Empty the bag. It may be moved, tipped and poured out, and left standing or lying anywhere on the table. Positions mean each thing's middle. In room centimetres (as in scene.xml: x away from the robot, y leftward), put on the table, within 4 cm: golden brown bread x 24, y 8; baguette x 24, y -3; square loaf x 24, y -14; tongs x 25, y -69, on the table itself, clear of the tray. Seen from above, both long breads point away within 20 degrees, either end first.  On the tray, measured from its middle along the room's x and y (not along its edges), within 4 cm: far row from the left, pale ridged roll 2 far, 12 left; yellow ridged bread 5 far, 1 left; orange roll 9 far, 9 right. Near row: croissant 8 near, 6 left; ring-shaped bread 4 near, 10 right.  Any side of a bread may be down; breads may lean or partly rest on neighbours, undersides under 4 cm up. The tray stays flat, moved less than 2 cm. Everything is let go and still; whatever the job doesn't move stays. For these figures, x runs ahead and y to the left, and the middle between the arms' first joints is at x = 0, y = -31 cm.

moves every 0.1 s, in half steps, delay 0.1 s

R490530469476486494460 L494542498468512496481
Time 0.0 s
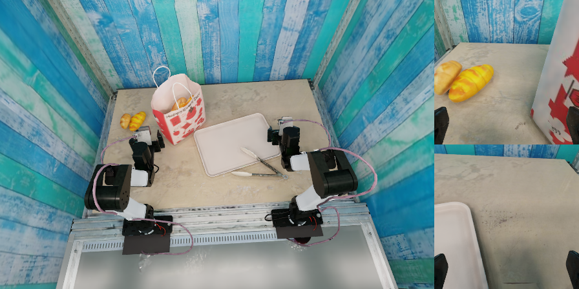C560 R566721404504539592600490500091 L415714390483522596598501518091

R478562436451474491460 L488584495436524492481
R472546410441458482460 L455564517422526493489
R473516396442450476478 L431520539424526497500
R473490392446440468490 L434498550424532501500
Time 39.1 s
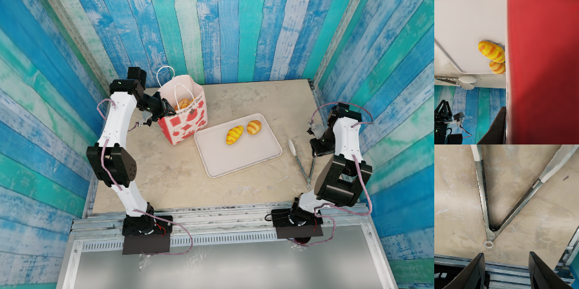C560 R595714362499600498596501527033 L452683391559577522466499594003

L489428511524512508498
L472446528545526515498
L455464541563538522498
L441482548576550531498
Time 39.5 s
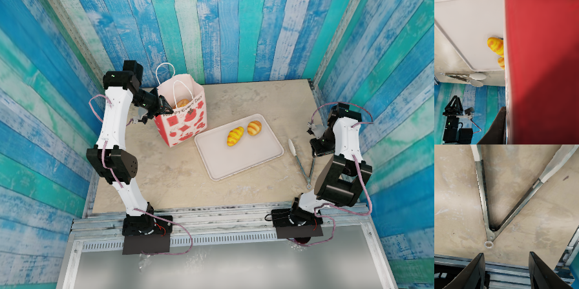C560 R595714362499600498596501527033 L451675387559579519473497596003

L426488553584556538498
L422488553589560542498
L422484553593564546498
L424472555597566549498
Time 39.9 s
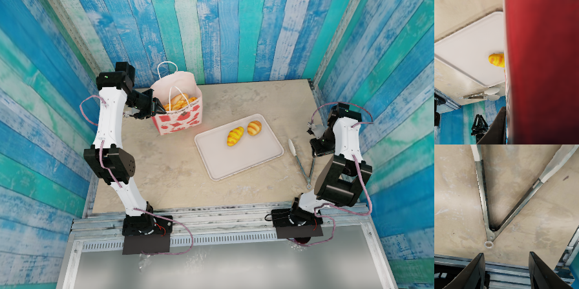C560 R595714362499600498596501527033 L442678388555581521499476597003

L424458557603568551498
L422452557602570555498
L422450559602570557498
L420452561598570561498
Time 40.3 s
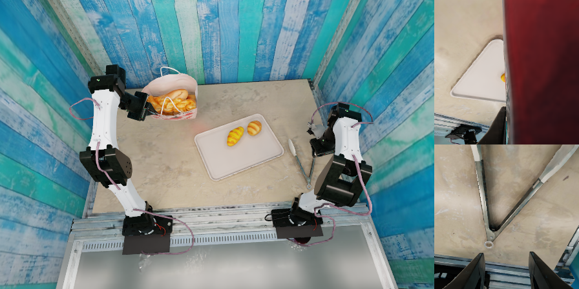C560 R595714362499600498596501527033 L433680389549583527534454582003

L420454563596570563498
L418452563594570567498
L416448562594570569498
L416444562591570570498
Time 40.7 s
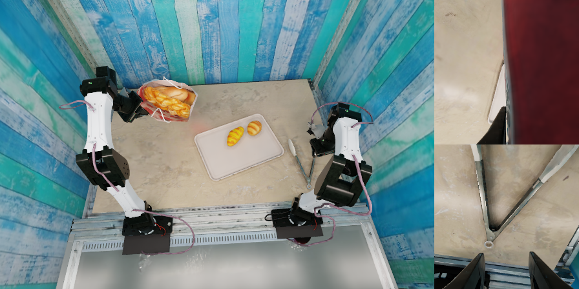C560 R595714362499600498596501527033 L424681391542585533567447552003

L416442562591570572498
L416440562587570576498
L416440562585568578498
L413436564581568580498
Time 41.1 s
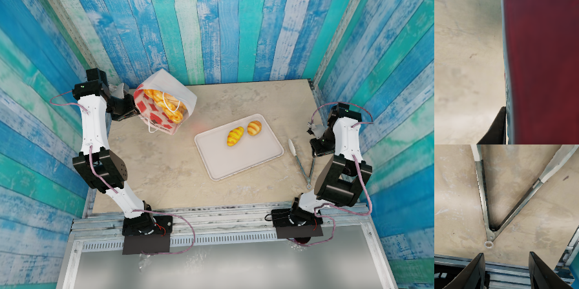C560 R595714362499600498596501527033 L414682392534586539590458514003

L412436562579568582498
L409430566576566583498
L409428570576566585498
L414410580588566588498
